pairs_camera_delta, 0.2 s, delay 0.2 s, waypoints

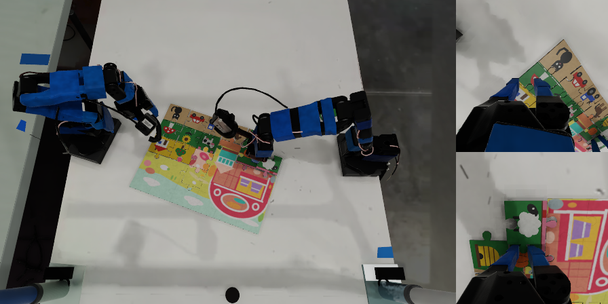R 66 18 655, -1 36 93, -35 87 -35, 10. L -182 -89 656, 19 31 93, 85 -53 1, 17. Camera 636, 1 -37 -93

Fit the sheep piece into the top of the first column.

R: position x=+1 y=+2 z=+4 grip=-2 | L: position x=+1 y=+0 z=+0 rotation rx=+0.0 ry=-0.1 rz=-0.6 grip=-1
